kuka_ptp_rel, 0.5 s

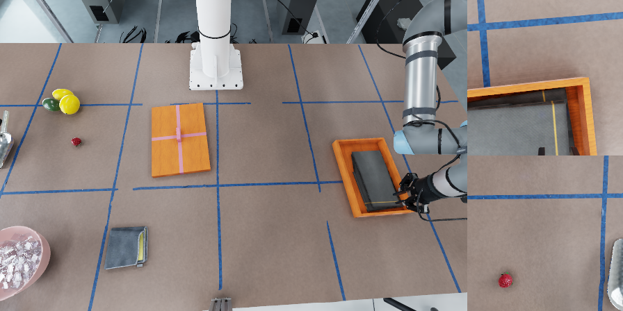R joints 83 -97 105 -92 141 9, 438 -711 219, -5 12 -99, -2 -99 -12, 88. L joints -71 -120 -54 -116 -133 -112, 695 640 80, 0 0 -100, 100 -9 0, 28. Camera 848 4 825, -42 6 -91, 5 100 4

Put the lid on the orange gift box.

L: PTP_REL {A1 1.89, A2 8.23, A3 -16.45, A4 6.83, A5 0.86, A6 41.97}
L: GRIP(27.2)
